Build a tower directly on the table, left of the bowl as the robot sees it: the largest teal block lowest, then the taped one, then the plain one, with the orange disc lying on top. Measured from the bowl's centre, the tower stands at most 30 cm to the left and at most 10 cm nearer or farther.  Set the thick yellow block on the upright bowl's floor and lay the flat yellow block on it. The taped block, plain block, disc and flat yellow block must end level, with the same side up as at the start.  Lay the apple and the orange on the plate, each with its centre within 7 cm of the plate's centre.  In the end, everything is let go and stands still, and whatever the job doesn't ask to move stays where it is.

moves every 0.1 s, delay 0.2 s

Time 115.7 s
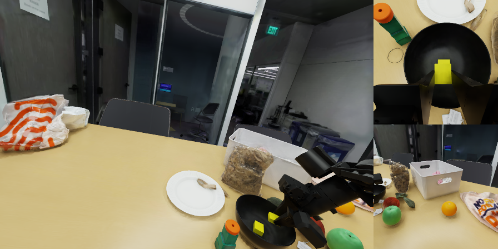C518 R582588330457588520544500590022

hold
R494511509
R488523516500501499490
R488527515
R492525509
R497519503
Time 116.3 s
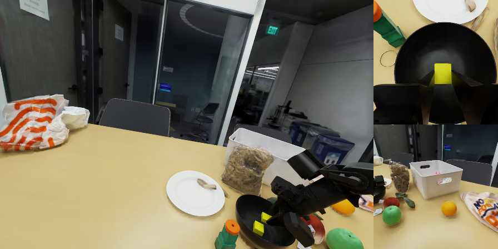C518 R578595335458588521544500590022

R499513501
R500506500500500499518
R500503500500500499518
R501500500500500500517
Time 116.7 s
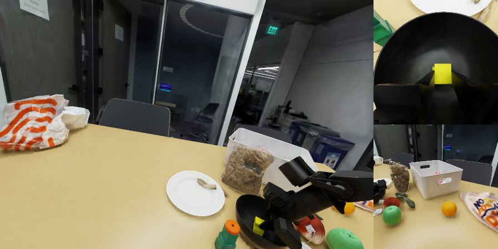C518 R578601336459589521544500590023

hold
hold
hold
hold
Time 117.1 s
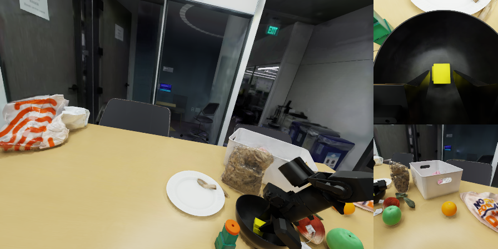C518 R578601336459589521544500590039

R500489500
R500478499
R514467503501504500505
R529464507501507501505
R548468513502511501513
